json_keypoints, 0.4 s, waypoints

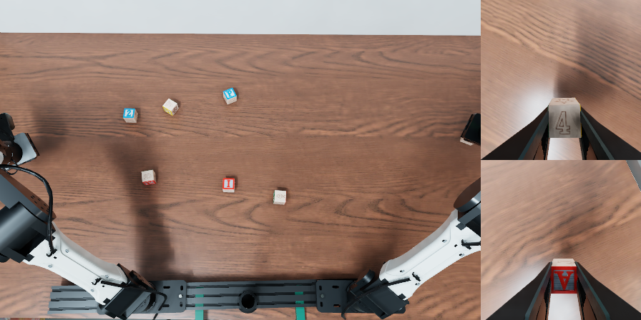R 402 -592 64, 41 -19 -89, -42 -91 -1, 30. L 356 591 55, 40 20 -90, 45 -89 0, 31. Camera 27 24 892, 34 0 -94, 0 -100 0
{"right": {"points": [352.5, -569.4, 171.5, 412.4, -569.0, 64.6, 391.5, -614.2, 64.3]}, "left": {"points": [308.6, 566.7, 162.2, 367.9, 568.0, 54.8, 345.0, 613.5, 54.8]}}

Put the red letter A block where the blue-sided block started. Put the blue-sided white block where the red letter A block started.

{"right": {"points": [348.5, -568.7, 141.9, 397.1, -580.0, 32.2, 388.2, -597.9, 32.0]}, "left": {"points": [305.9, 565.2, 132.6, 352.8, 578.1, 22.4, 343.3, 595.7, 22.2]}}
